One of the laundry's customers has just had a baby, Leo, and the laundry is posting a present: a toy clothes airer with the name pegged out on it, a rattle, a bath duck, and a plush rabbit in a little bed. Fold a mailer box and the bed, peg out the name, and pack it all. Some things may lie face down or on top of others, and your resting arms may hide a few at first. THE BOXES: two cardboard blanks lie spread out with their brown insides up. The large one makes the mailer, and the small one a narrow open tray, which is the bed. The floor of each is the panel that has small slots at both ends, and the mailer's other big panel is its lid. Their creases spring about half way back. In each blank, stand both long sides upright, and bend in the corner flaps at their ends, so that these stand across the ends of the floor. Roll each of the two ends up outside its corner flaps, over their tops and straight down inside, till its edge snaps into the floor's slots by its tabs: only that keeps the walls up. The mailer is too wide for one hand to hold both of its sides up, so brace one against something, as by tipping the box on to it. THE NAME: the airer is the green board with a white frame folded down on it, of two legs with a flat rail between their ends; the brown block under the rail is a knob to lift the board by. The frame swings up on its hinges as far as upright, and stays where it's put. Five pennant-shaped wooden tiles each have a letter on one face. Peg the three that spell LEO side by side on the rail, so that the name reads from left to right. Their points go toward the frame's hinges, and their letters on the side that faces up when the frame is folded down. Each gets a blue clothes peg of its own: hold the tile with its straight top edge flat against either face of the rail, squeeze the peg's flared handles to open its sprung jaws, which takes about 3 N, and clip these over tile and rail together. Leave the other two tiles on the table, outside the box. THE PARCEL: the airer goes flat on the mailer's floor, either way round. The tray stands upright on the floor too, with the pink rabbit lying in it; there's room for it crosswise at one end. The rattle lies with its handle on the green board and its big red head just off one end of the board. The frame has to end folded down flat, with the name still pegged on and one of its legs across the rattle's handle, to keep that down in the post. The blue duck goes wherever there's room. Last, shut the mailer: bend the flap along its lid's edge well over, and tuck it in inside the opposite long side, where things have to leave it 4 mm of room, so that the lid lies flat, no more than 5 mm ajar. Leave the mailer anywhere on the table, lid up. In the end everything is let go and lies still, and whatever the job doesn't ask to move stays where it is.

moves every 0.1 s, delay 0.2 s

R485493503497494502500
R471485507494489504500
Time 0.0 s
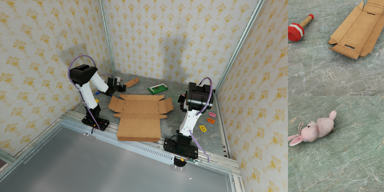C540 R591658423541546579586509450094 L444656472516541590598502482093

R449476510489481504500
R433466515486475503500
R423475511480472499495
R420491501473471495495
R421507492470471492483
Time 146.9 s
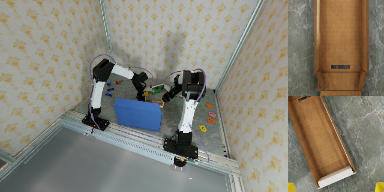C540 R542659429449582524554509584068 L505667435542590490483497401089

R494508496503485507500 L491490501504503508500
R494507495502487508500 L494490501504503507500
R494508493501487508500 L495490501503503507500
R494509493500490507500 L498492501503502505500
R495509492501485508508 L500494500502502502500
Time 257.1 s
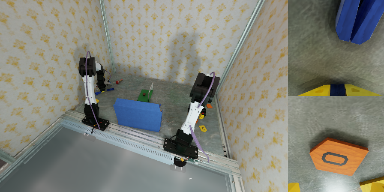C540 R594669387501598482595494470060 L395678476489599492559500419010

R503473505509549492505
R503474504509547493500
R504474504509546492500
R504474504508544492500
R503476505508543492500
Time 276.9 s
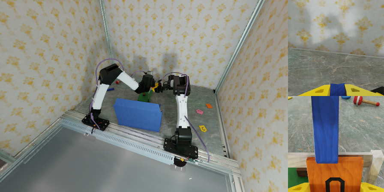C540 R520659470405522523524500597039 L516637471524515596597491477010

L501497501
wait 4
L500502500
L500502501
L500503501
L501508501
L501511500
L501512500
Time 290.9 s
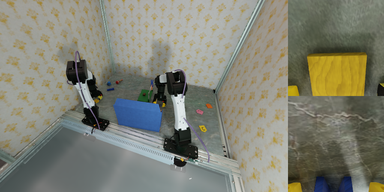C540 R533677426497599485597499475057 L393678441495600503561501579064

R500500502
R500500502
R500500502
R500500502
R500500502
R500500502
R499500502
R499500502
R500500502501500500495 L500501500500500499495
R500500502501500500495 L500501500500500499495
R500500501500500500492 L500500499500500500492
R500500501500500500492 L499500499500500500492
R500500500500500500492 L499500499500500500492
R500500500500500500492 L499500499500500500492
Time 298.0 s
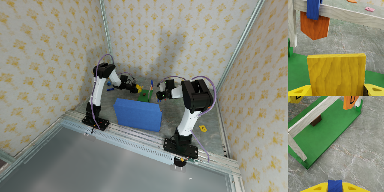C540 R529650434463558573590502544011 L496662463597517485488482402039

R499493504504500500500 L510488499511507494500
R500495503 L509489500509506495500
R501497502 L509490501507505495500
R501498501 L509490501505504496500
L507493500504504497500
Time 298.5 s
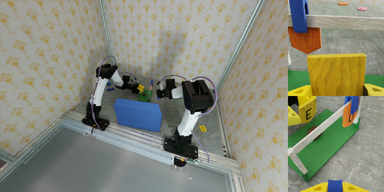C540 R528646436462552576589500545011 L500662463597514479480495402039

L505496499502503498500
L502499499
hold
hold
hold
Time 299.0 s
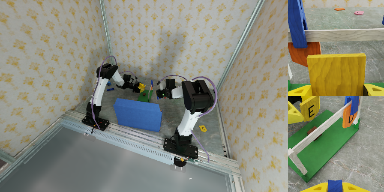C540 R528646436462552576589500545011 L502659463596512476476499403039

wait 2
R507489510503507497500 L509501497
R513479518506513493500 L517501494501500501500
R513465529511520492500 L524501491
R512455535515526492500 L527501492
R505456535517530497500 L520501499501496502500
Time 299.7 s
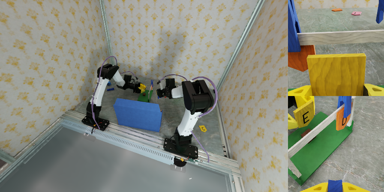C540 R530644438468551580592495540011 L505659461596511473473500404039

R500460535518533501500 L513501505500495502500
R492470534518534507500 L508501509500494502500
R486479532518535511500 L507501510500494502500
R481488528518534515500 L507502507500495502500
R478491525518533517500 L508502506500496502500
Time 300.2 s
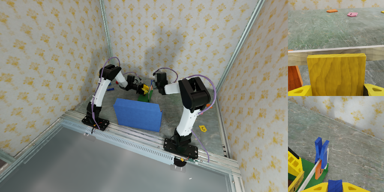C540 R525629449494533594598485511011 L511659457595512472472501404039

R484499520516528517500 L506502506499496501500
R491506515514523515500 L504502507499496501500
R502512509510517511500 L503502507499495502500
R505515506506512508500 L502501507499495502500
R504515504504508506500 L502501507500496501500
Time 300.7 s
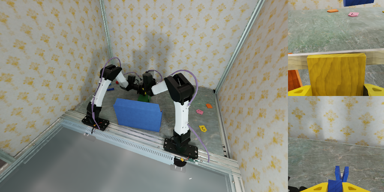C540 R514628456517518597599499483011 L512660457595512472472501404039

R502518503503506504500 L502500506500496501500
R501521502501504503500 L502500505500497501500
R500524501500504501500 L502500504
R501525500499503501500 L501500503
R501527500498503501500
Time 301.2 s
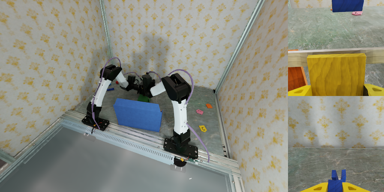C540 R515629458522513597597505477011 L513660458596513475474501403039

R501527499497503500500
R501527499496503500500
R501526498496503500500
R501526498496503500500
R501526498496502499500
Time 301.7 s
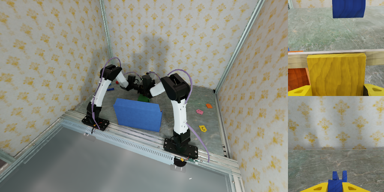C540 R515629458522512597597507477011 L513660459596513476475501403039

R501525498496502499500
R501523498496502499500
R500513499
R500504499
hold
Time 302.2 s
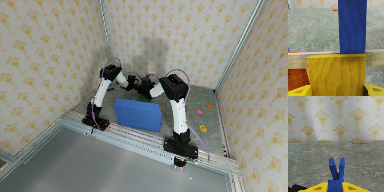C540 R515635458524515596597505475011 L513660459596513476475501403039

hold
hold
R501498503 L500500499
R502497505
R503495507 L501500499
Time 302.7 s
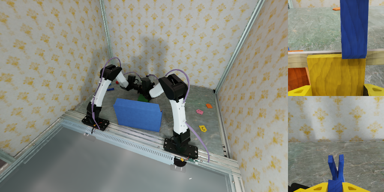C540 R515636458525515596596506474011 L513660459596513476475501403039

R503494509
R501494508
R500494508
R500494508
R500494508
R500494508
R500494508
R500495506
R499500504
R498502502
R498502501
hold
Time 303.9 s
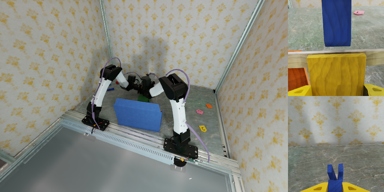C540 R516634459525514596596507473011 L513660459596513475475501403039

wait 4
R502500500
R502500501
R502501501
R501506501
R500509500
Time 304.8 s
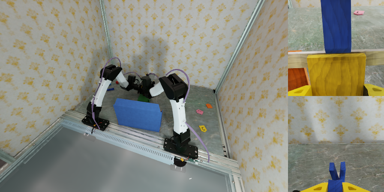C540 R516634460524515596597506475011 L513660459596513475475501403039

R499510500
R499505500
R500502499503500502500
R500502499504500502500
R499503499504500502500
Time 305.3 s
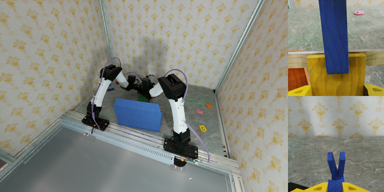C540 R516639460524518595597504475011 L513660459596513475475501403039

R500507499503500502500
R500505498503500501500
R500501497503500501500
R501499497503500501500
R501499496503500501500
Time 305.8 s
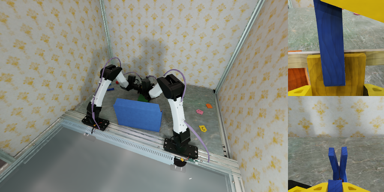C540 R515641461524517596597504475011 L513660459596513475475501403039

R501499496
R501500496
R501502496
R501502497
R500501498
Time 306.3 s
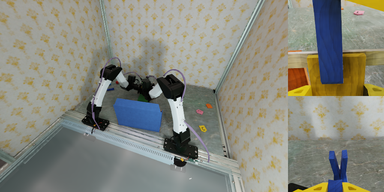C540 R515640461524515596597506475011 L513660459596513475475501403039

hold
hold
hold
R501501499499501500534
R501501500499501500534
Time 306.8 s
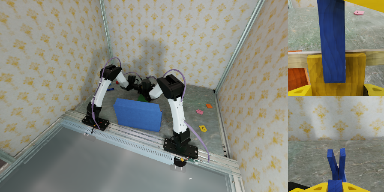C540 R516640460524514596597506475011 L513660459596513475475501403039

R501501500499501500519
hold
hold
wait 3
L500500500500500500514
L500500500500500500509
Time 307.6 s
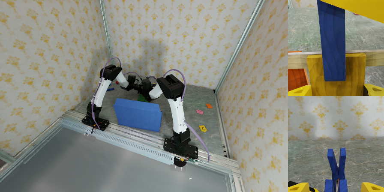C540 R516640460524514596597506475044 L513660459596513475475501403039

hold
R500498500
R500497500
R500497501
R499497501
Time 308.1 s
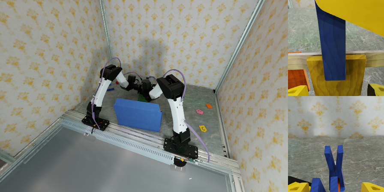C540 R516641460525516596597505474044 L513660459596513475475501403048

R499497501
R499497501
R498493493 L492499502
R496490487 L486498504
R496488483 L482497504
R496487483 L483498502
R497486483 L482497501
R499486484 L483497498
R499489484 L484496497
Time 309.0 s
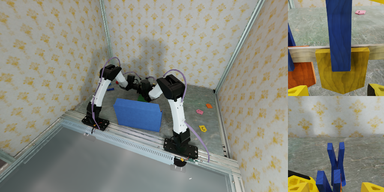C540 R515640458525516596596505474044 L511660461596513476476502403048

R499490484 L483496497
R499490484 L483495496
R499490484 L483493496
R499490485 L483492496
R500492488 L486490495
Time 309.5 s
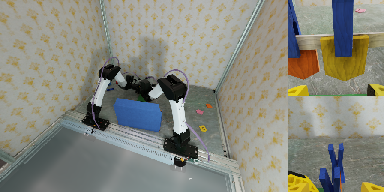C540 R514638455525515596596505474044 L508661462596513476476501403048

R501493490 L489489495
R501495491 L491488494
R501495492 L491488494
R501495492 L491487494
R501495492 L492487494
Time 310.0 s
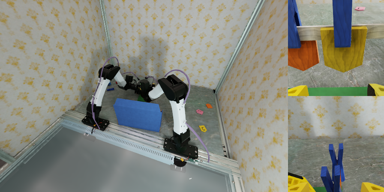C540 R514637453526515595596505473044 L506662462596514476476500403048

R500494494 L493488496
R499496497 L496493499
L497499499
R500502499 L499503498
R501502499 L500503499
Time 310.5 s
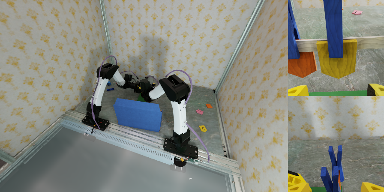C540 R514635451525515596596506474044 L505658461596513475475501403048

hold
hold
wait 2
R511493495499502508500 L487497506500495504500
R522486490498505515500 L473493512500490509500
R540481481496511525506 L452490519500484518500
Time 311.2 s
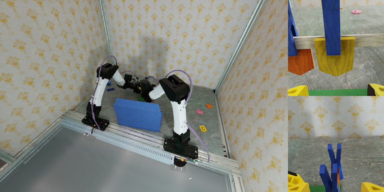C540 R514635451525515596596506474044 L504659461596513475475500403048

R551481476494515532506 L438490525501479525500
R563498473488519534507 L432502524499479534500
R565516471483521534500 L431517519495481540500
R563535473477522531506 L434526515492485545500
R560543475474523530500 L433526513492488547500
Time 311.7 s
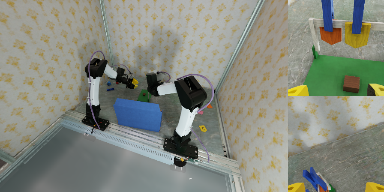C540 R531623442534526590583536458052 L484651470594533496497499400048

R559542477473525529506 L430521511492491548500
R558541476474526528500 L427518510492493548500
R557542474475527528506 L424517509492494548500
R555548473475528528505 L422522507490494549500
R554551471476528529500 L420528506487494549500
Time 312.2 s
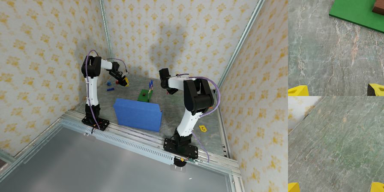C540 R559633434547560564547545424061 L461655479565575509515498401048

R553550470478529530500 L418531506485493550500
R552544469482529531500 L422528505485494547500
R551540471485529532500 L426522503486495543500
R549540471486529533500 L438516501488497537500
R548540472486528534500 L446513499489498532500
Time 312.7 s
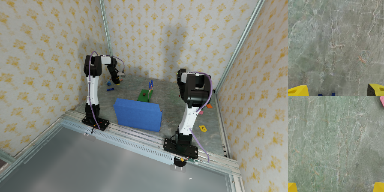C540 R584646424544584531502534406065 L438659486523597507524501403048

R541539473487525534500 L462511496491499523500
R535537473489523533500 L475509494492500516500
R522531476491518529500 L483509493493500511500
R514526479492514526500 L487508495494500508500
R501519486494508520500 L489509497495500507500
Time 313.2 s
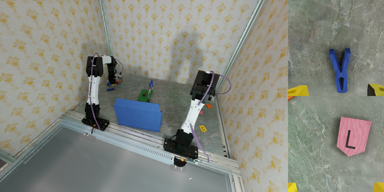C540 R610657414521597507455516412065 L423661488494600501527502404048

R493514492495504515500 L490509497495500506500
R488511494496501512500 L492508497496500505500
R490510496496501510500 L495505497497500503500
R492510497497501509500 L497501499
R492510497497501508500
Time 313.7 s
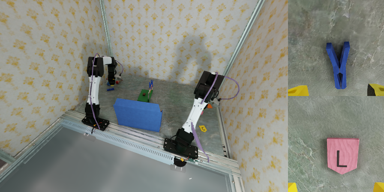C540 R616662409506600502443505418065 L421663487488599496527500404048

R493509497497501507500
R494506497497500505500
R497502498498500503500
hold
hold
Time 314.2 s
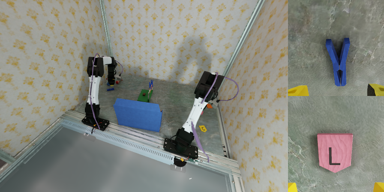C540 R613664409499600499443499418065 L420663487487599496527500404048

hold
hold
hold
R501511501 L502511500500499500509
R501519501 L503521500500498500509
R501520502 L503522500500498500505
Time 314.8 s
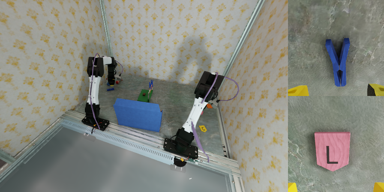C540 R613664409498600499443498418065 L420663487487599496527499404050

R501524502 L504526500500497500500
R500524502 L505524502501497500500
R500523502 L506523503502496500500
R500521503 L506521502502497499500
R501517504 L505516502502497499500
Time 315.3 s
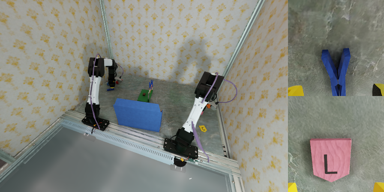C540 R613669409497600497443496418065 L420669487487599493528497404056

R501513503 L505512501502497499500
R501511502 L505509501502498499500
R500513501 L505511500
R500515500 L505514499
R499515500 L505513499
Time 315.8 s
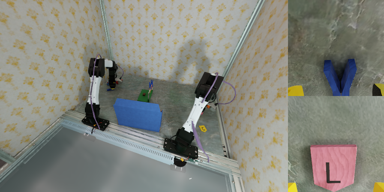C540 R613672409498600498443497418065 L420673487487599494529498404056

R500516500 L506514499
R500516501 L506515500
R500515500 L505514500
R499513500 L505512499
R499510500 L505509499
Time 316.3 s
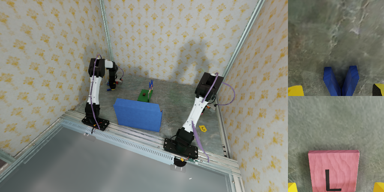C540 R613675409498600498443497418065 L420675487487599494529498404056

R499508501 L505507499
R499508500 L505507498
R499508500 L505507498
R500507500 L504505499
R501504501 L503502501
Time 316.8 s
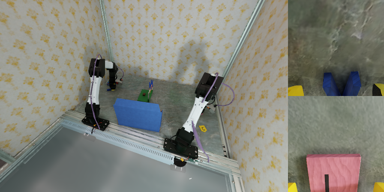C540 R613676409498600498443497418065 L420677487487599494530498405056

R502503501 L503500502
R501503501 L503500500
R501503501 L502500499
R501503502 L502500499
R501503501 L502500499
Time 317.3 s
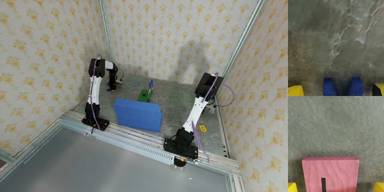C540 R613677409498600498443497418065 L420678487487599495531500405056

R502503501
R502503501
R501503501
R501503502
R501503502
R501503501
R502503501
R502503501
R501503501
R501503502501500499495 L499500499500500500495
R501503502501500499495 L499500499500500500495
R501503501501500499492 L499500499500499500492
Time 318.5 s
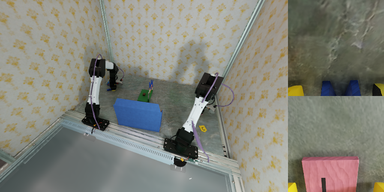C540 R613677409498600498443497418065 L421678487487599495531500405056

R500502499500500500492 L499500499500499500492
R500502498500500500492 L499500499500500500492
R498502497499500500492 L499500499500500500492
R497502497499500501492 L499500499499500500492
R497502496498500501492 L498500499499500500492
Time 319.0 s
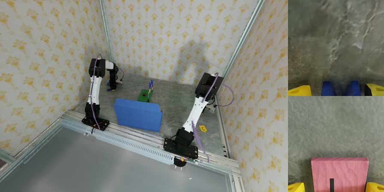C540 R614677410499600500443500418050 L421678487487599496531500405042

R498502496498500501492 L498499499500500500492
R498502496498500501492 L499499499500500500492
R498502496498500501492 L499500499499500501492
R498502496498500501495 L499500499499500501492
R498502496498500501495 L499499499500500501492
